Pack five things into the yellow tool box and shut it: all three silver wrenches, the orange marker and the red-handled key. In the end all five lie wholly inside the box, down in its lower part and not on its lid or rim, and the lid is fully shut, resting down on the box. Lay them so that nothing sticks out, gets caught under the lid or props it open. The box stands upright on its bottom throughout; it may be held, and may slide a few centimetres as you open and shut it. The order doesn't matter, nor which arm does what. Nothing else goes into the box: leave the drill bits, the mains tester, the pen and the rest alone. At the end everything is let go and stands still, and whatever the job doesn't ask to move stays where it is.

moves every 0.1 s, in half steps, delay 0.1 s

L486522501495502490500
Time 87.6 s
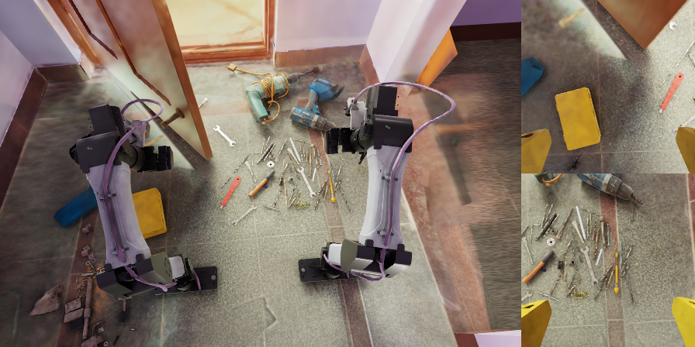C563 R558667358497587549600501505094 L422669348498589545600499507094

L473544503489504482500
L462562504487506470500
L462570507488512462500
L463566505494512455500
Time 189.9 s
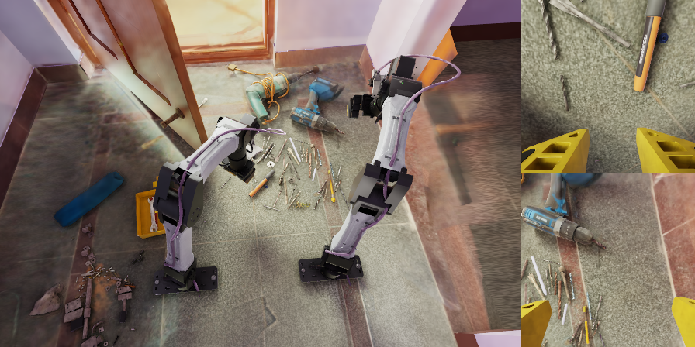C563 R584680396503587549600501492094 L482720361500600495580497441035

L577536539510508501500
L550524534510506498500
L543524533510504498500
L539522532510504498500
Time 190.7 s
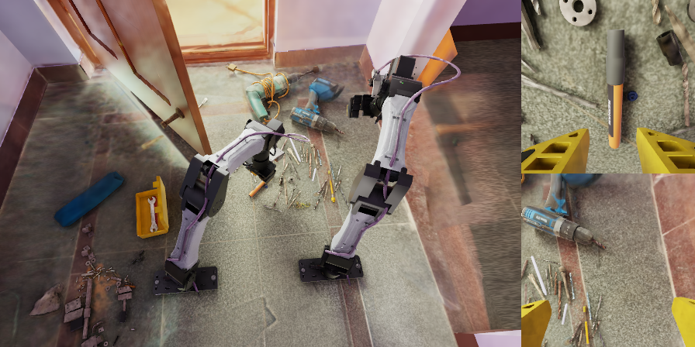C563 R584680396503587549600501492094 L498730366500600496575498434035

L522512530508502499500
L519514527508502499500
L518514524508502499500
L517512523508502499500
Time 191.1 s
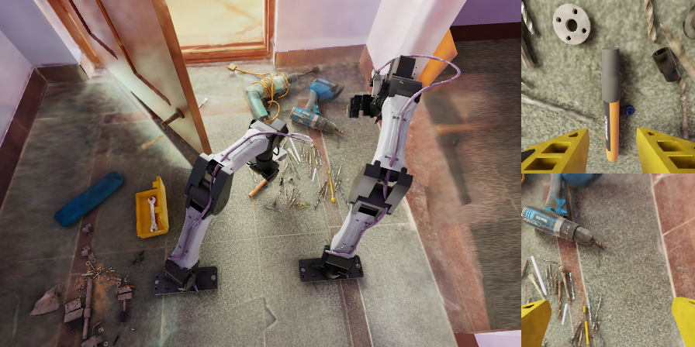C563 R584680396503587549600501492094 L501732367500600496575498434035

L518510524508502499500
L518510524508502499500
L514508523508500499500
L510504519508500499500
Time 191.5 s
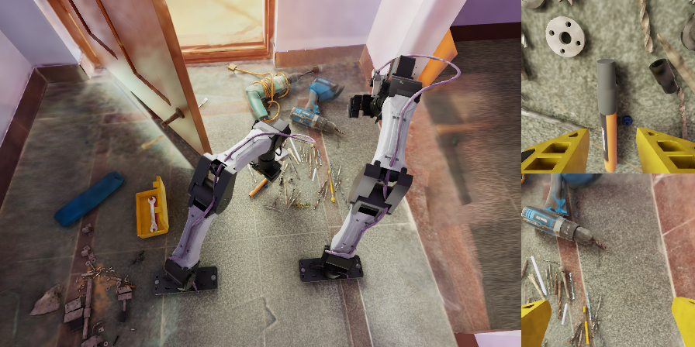C563 R584680396503587549600501492094 L503734368500600496574498433035

L505502518508500499500
L505500518508500499500
L505500518508500499500
L504500517508500499500
L505500515507500498500
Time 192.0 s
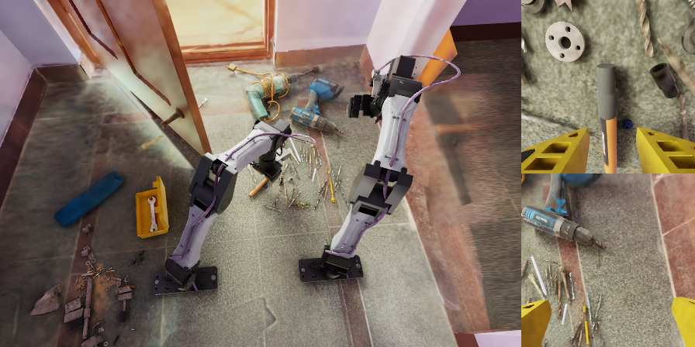C563 R584680396503587549600501492094 L503735369499600497574499433035

L503500511
L502500507
hold
hold
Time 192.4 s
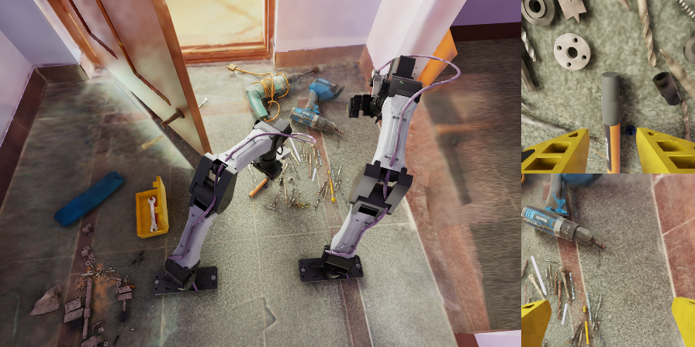C563 R584680396503587549600501492094 L504735371500600500574500433035

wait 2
L491512489487498512500
L482522481476496521500
L480520480476496521500
L476514470480498517500
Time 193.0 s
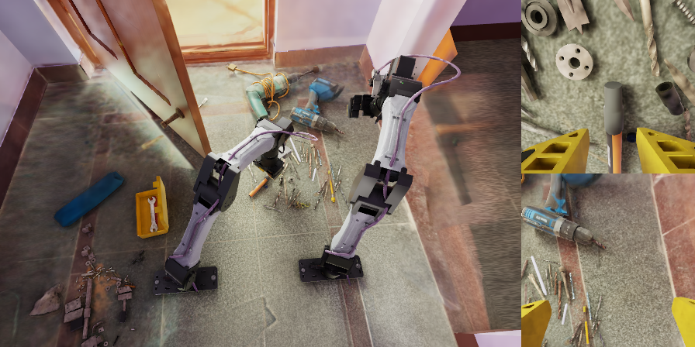C563 R584680396503587549600501492094 L505736372497600497574500433035

L477508469487498512500
L485510478493500507500
L488520484495500506500
L489528485495500503500
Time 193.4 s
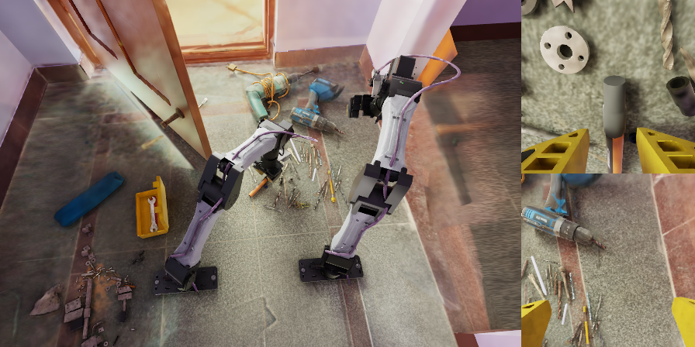C563 R584680396503587549600501492094 L503739370492599492575500434035

L492530488
L494534489
L495526490
L495518490
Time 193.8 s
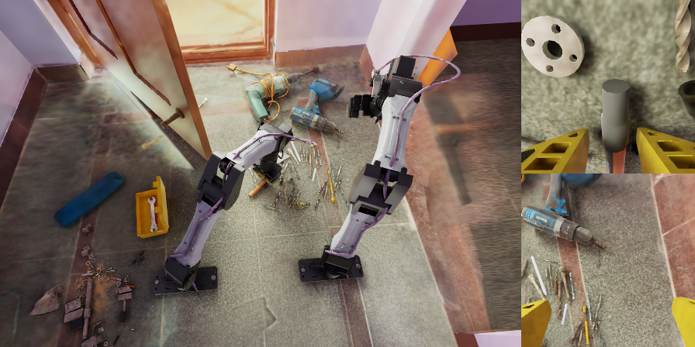C563 R584680396503587549600501492094 L502742370492599491575500434035

L495514490495500503465
L494512489495500503465
L494512489495500503486
L495512488495500503485
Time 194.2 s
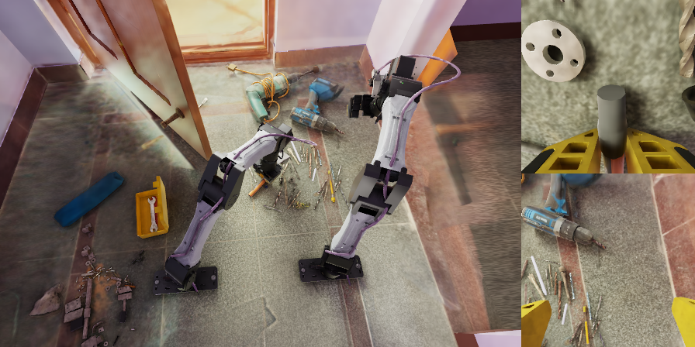C563 R584680396503587549600501492094 L502743370492599492575501434016

L495512488495500503485
L494496489
L494480489
L494460489
L495440490
L498422496
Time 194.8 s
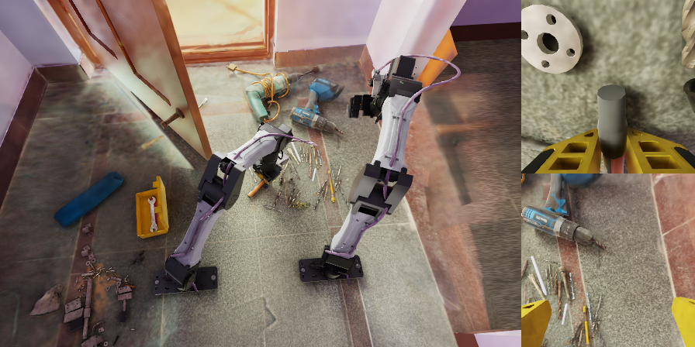C563 R584680396503587549600501492094 L501742369490599490575500434016

L500414497
L497432495
L495452490
L494468489
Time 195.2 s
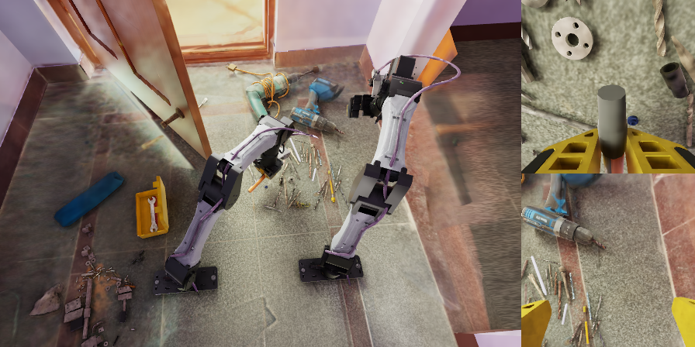C563 R584680396503587549600501492094 L502734370490599490575501434016

L495472493
L498472496
L500472497
L503474500
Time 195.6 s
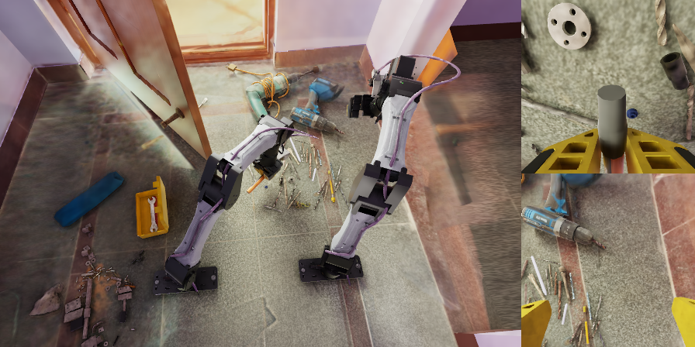C563 R584680396503587549600501492094 L501734368489599488575500434016

L503474503
L504478504505500497490
L503482503
L501484501
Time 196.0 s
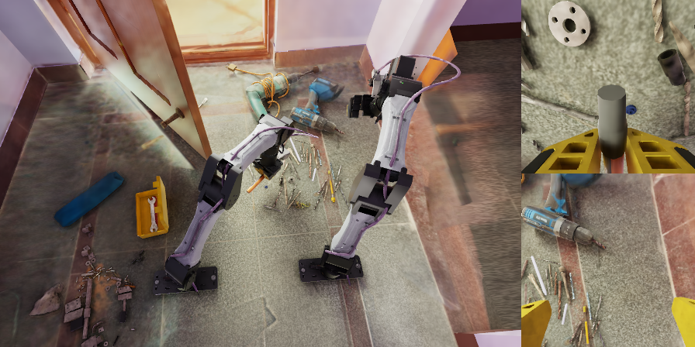C563 R584680396503587549600501492094 L501732368489599488575500433016

L501486501
L500490503
hold
L499506499
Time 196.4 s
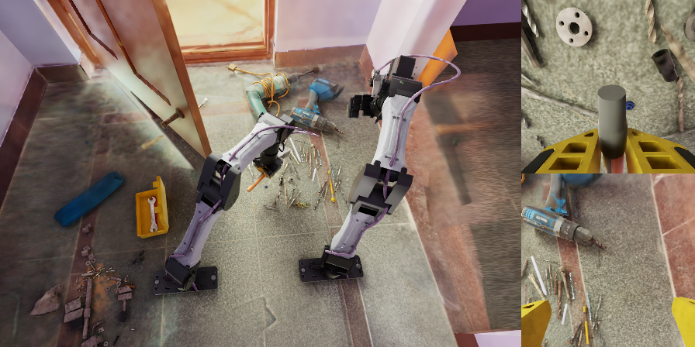C563 R584680396503587549600501492094 L502730369490599490575501433016

L499506499
L499506499
L499506499
L499506499
L500506500
L501504501
hold
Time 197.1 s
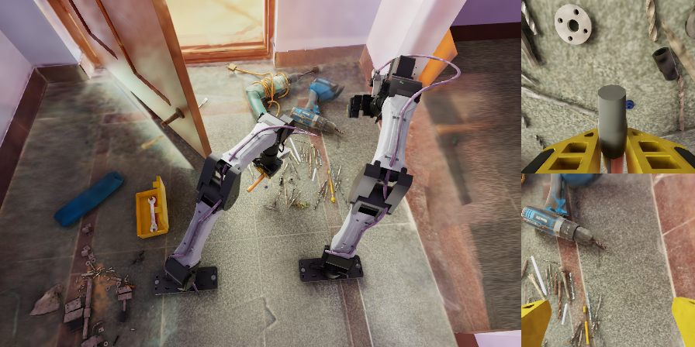C563 R584680396503587549600501492094 L501730368490599490575501434016

hold
L479496497500494497490
L456488493498486496490
L435476485498482496490
L426460493504476493490
L422456495505476491490
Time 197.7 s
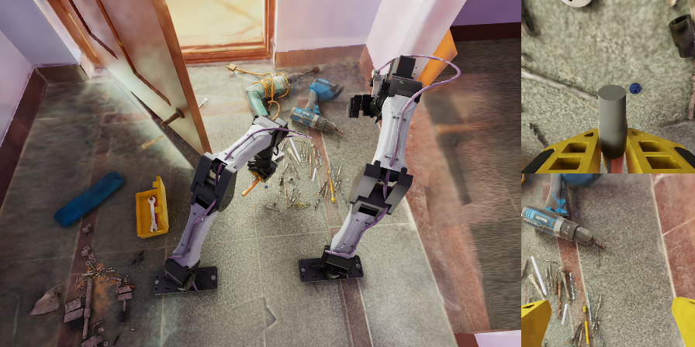C563 R584680396503587549600501492094 L495730364489598486578500437016

L424460489505476491490
L427466486504480493490
L428470484502480494490
L427472483504480496490
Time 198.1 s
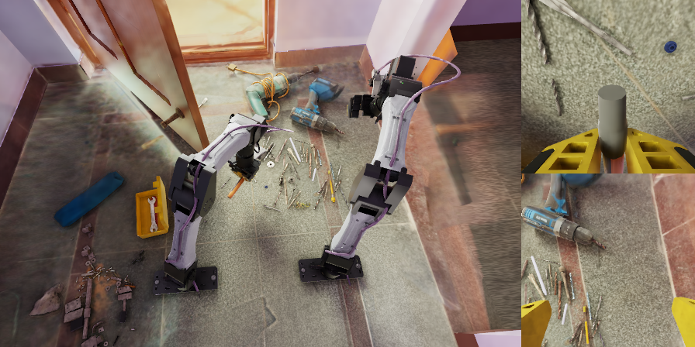C563 R584680396503587549600501492094 L483724362493599487584499446016

L425472482505482494490
L425470479505482497490
L425470482505482497490
L425472482505484497490
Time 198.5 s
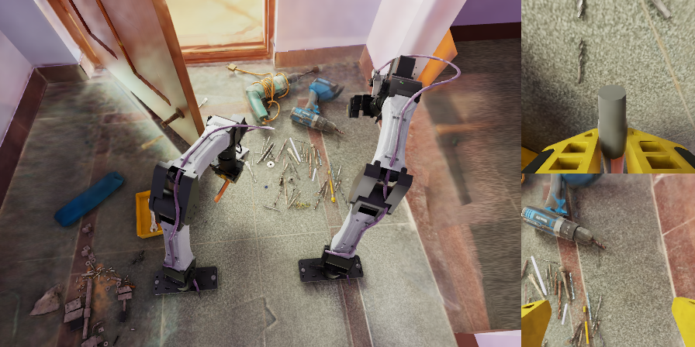C563 R584680396503587549600501492094 L469719358496599488590499456016

L422474479504484498490
L421474478504484498490
L421474478506486500490
L419474476504486501490
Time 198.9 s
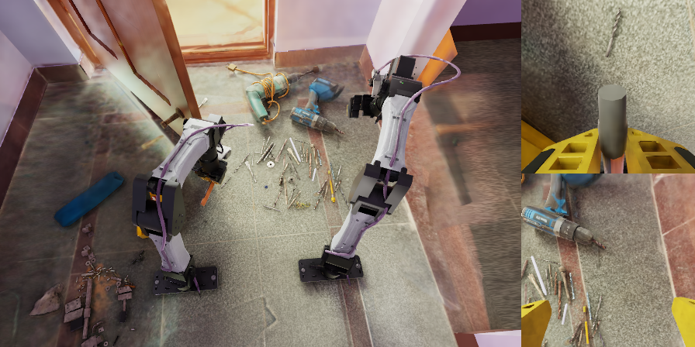C563 R584680396503587549600501492094 L457714354498600491594499467016

L418476475501486501490
L416476474500484500490
L415478470497484500490
L416480468496484502490
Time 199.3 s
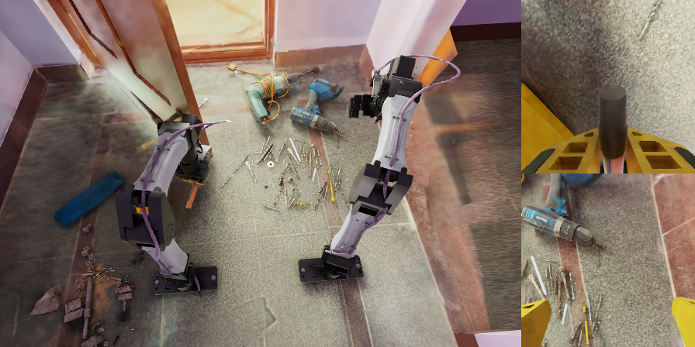C563 R584680396503587549600501492094 L444710351500600494598499478016

L416480468496486502490
L416482468496486502490
L414484467496486499490
L416486468496486499490
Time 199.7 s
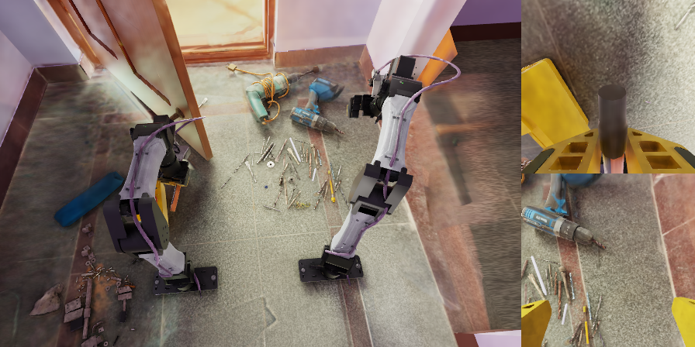C563 R584680396503587549600501492094 L431707348501600495599499490016

L417488470496486499490
L418494472497484497490
L418496475498484496490
L419506479498484493490
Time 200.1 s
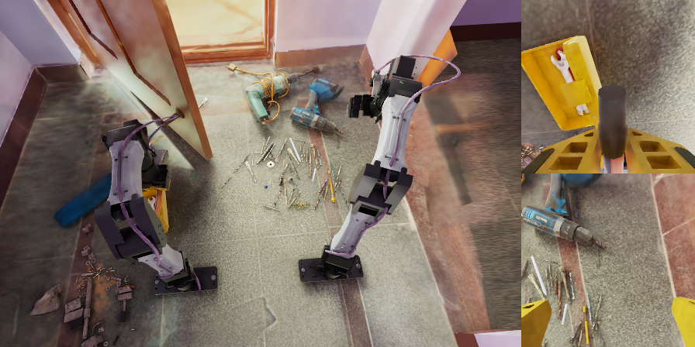C563 R584680396503587549600501492094 L417706344502600494600498503016

L421516483497484492490
L433532491494486489490
L446542500494488486490
L458544508496492486490
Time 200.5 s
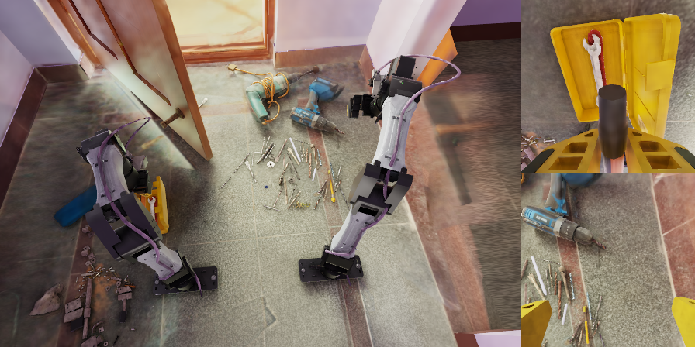C563 R584680396503587549600501492094 L404708339506599492599496515016

L472530510501496490490
L479528511501496493490
L485528511499498492490
L485532508498496490490
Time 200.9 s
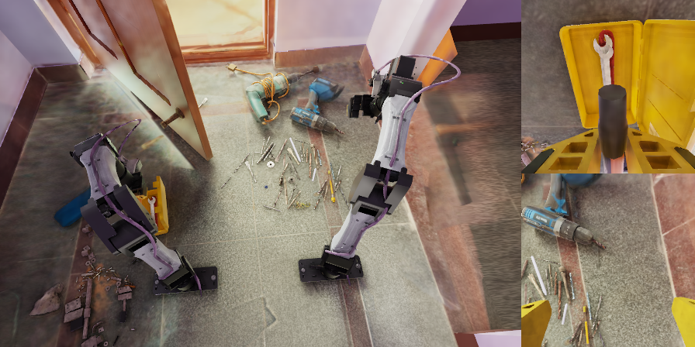C563 R584680396503587549600501492094 L400712339509599491598493519016

L486534506497496489490
L488532505498496490490
L490530505498498490490
L490530502497498492490
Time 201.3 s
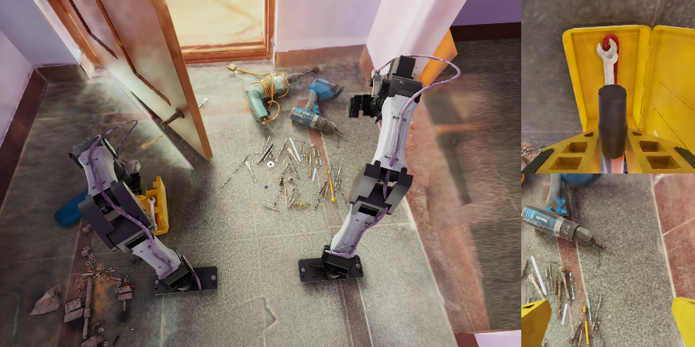C563 R584680396503587549600501492094 L399715340511599491597491521016

L492532501495498490490
L494528500495498490490
L496524499497500492490
L499518499497500492490
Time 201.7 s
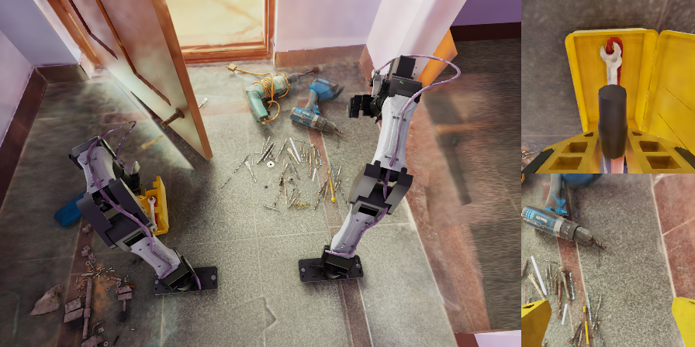C563 R584680396503587549600501492094 L397717341513599491597490523016

L499516499498500493490
L500516497497500492490
L498516496497500492490
L500516497497500495490
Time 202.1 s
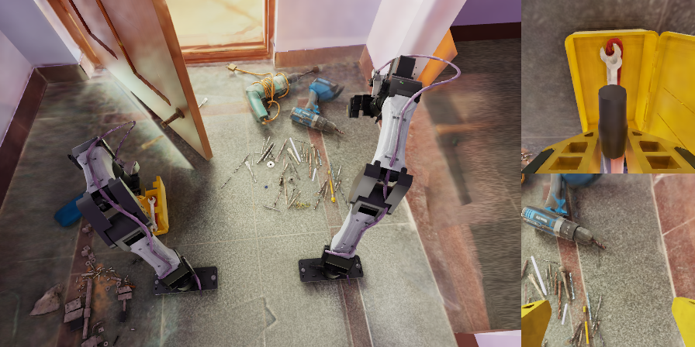C563 R584680396503587549600501492094 L397718341514599491597489523016

L501510499
hold
hold
hold
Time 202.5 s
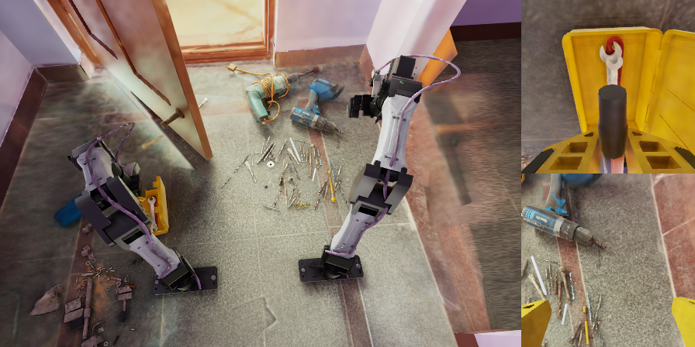C563 R584680396503587549600501492094 L397719340516598490596487523016

L501520490498500506490
L500538479497500513490
L501552469494500522490
L493544475499500528490
L482526487503498532490
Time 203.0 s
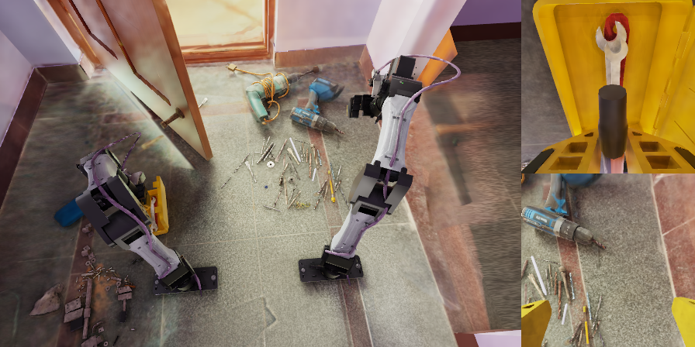C563 R584680396503587549600501492094 L400728335516597484596488524016

L479504505507498528490
L479490511510498522490
L485494514508498518490
L495502509506498514490
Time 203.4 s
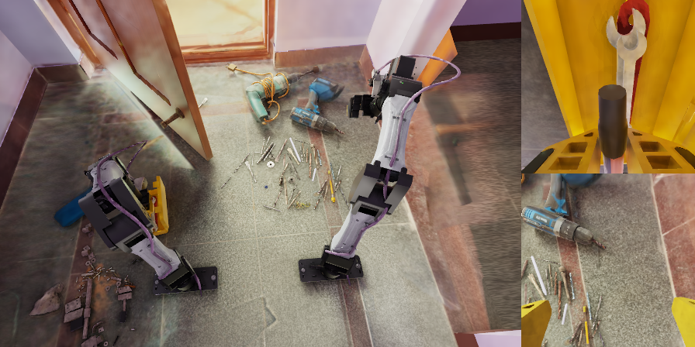C563 R584680396503587549600501492094 L399732333508598484597495524017

L501508508503500511490
L501508508505500510490
L498506511505500510490
L498508509503498508490
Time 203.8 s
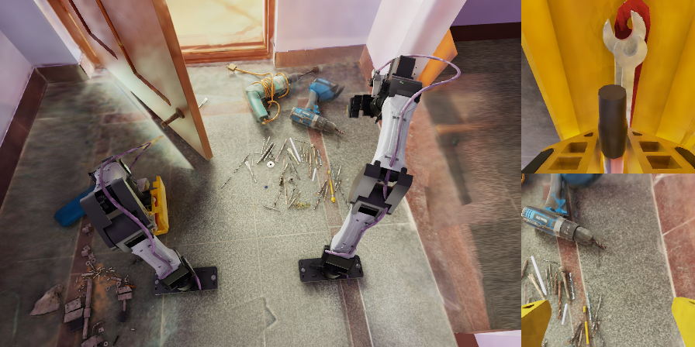C563 R584680396503587549600501492094 L400735333507599485597497523017

L499512510503498508490
L501516508503498508490
L502518507502498507490
L502514507503498505490
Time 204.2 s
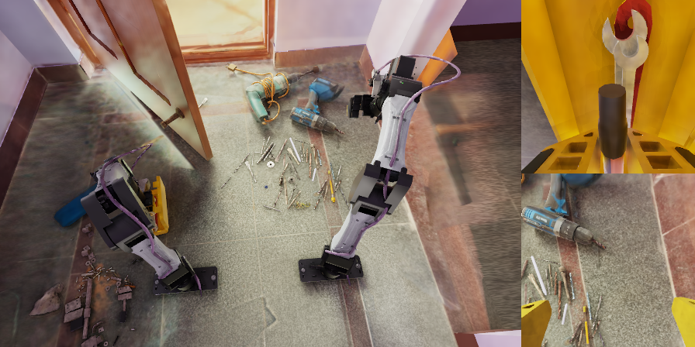C563 R584680396503587549600501492094 L400736333505599484597498523017

L501510508503498505490
L501508508503498505490
L501506508
L501506508
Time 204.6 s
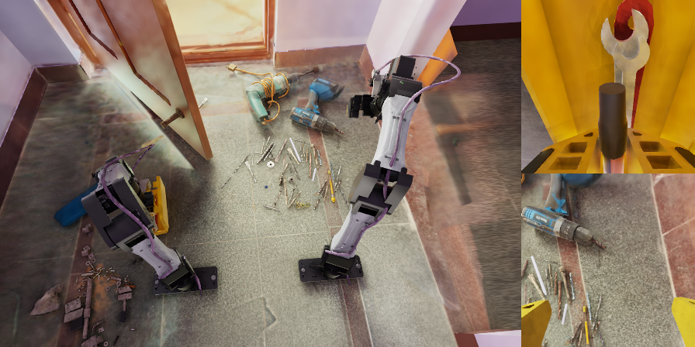C563 R584680396503587549600501492094 L400736333504599484597499523017

L499504507
L499502507
L499502507
L499500507
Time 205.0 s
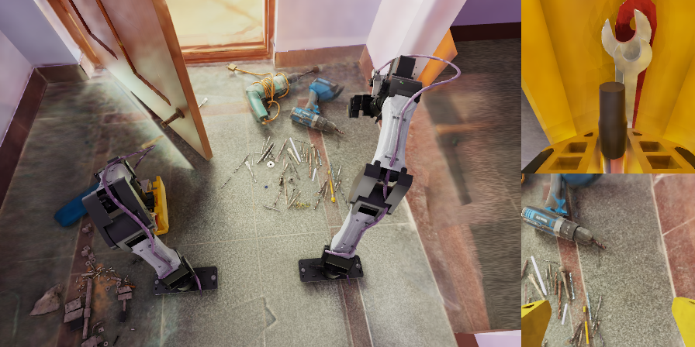C563 R584680396503587549600501492094 L400737333503599484597501523017

L500500506
L500498506
L500498506
L500498506
L500498506
L500498506
L500498506
L499498504
L500498503
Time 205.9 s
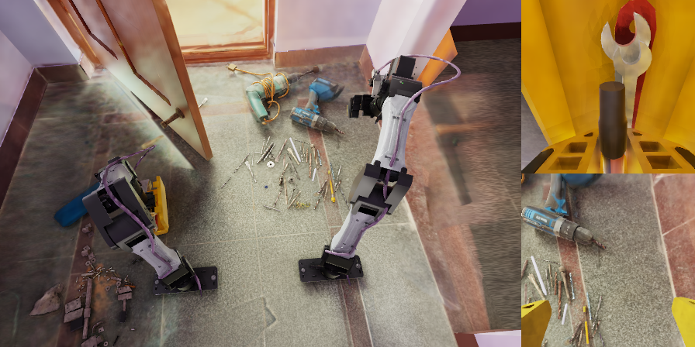C563 R584680396503587549600501492094 L400737334503599485597501524017

hold
hold
hold
hold
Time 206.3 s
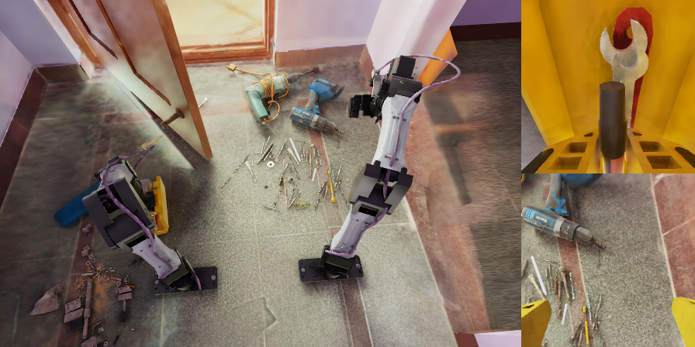C563 R584680396503587549600501492094 L400737334503599486597501524017

hold
L498494506501500499490
L497490513504500498490
L496488520507500498490
L493488526510500498490
L491488522507502498490
L491490519506502500490
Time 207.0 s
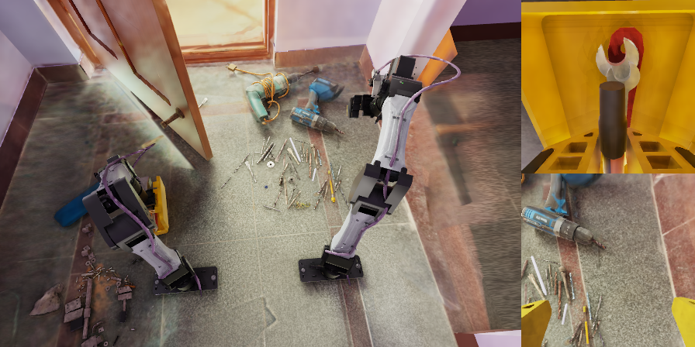C563 R584680396503587549600501492094 L400737337504600491597498524017

L491492516504502498490
L492492512503502500490
L491498513507502498490
L491502513511504497490
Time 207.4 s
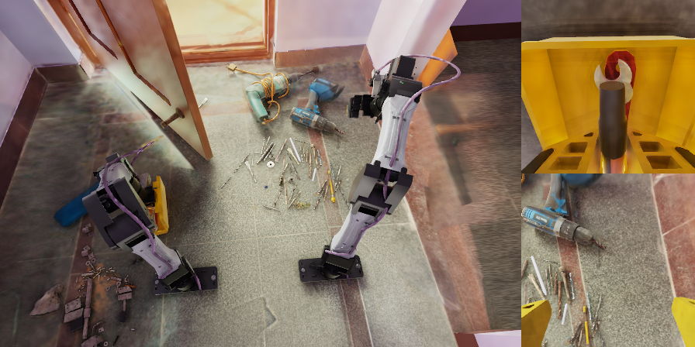C563 R584680396503587549600501492094 L400737341505600496597496524017

L493502507510504498490
L494502498
L495500488
L494496486
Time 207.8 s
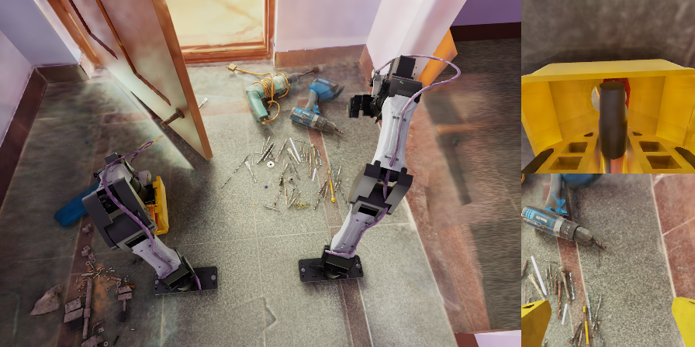C563 R584680396503587549600501492094 L400738344506600503597493523017

L493496483494502500490
L495496482493500499490
L496496483494500500490
L499496486494500500490
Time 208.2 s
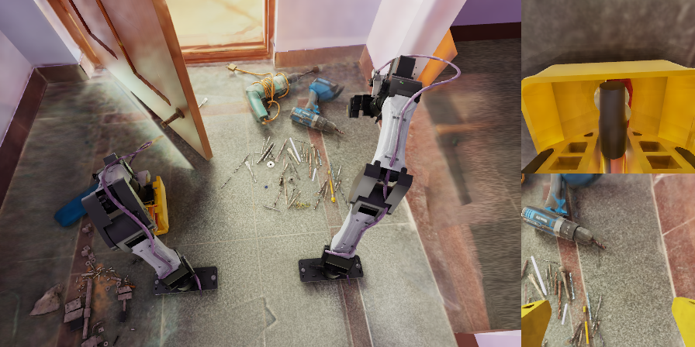C563 R584680396503587549600501492094 L399738344506600504597493523017

L498496490
L498496493
L497496497
L497496500
